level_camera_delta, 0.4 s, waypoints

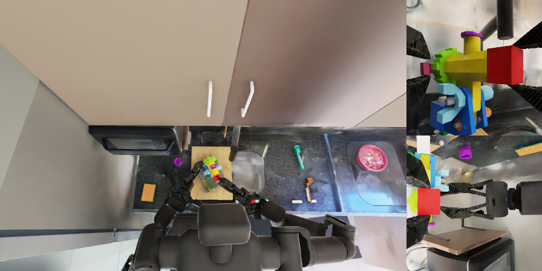R 93 1132 226, -81 2 59, 0 -100 3, 40. L -1 1137 318, 51 0 86, 3 100 -2, 26. Camera 1347, 1 92 39, 100 -1 0

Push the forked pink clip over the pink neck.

R500500500500500500460 L496500495500500500504
